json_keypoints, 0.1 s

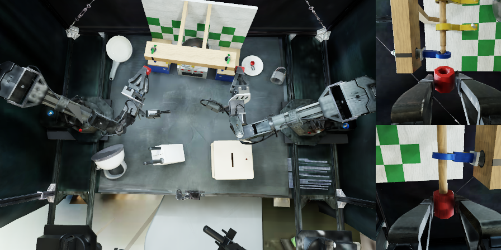R 123 -138 275, 100 7 0, 0 0 100, 23. L 120 180 272, 89 -45 11, 10 -4 -99, 23. Camera -200 22 1029, 18 1 -98, 2 -100 -1
{"right": {"points": [3.3, -146.7, 274.1, 123.1, -138.4, 252.9, 122.9, -138.4, 296.4]}, "left": {"points": [14.1, 234.0, 258.7, 122.6, 179.0, 250.7, 118.1, 180.9, 293.7]}}

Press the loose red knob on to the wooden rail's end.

{"right": {"points": [5.8, -136.6, 276.3, 125.6, -127.9, 267.4, 125.4, -127.9, 287.4]}, "left": {"points": [14.2, 234.2, 258.6, 121.5, 179.6, 262.3, 119.4, 180.5, 282.2]}}
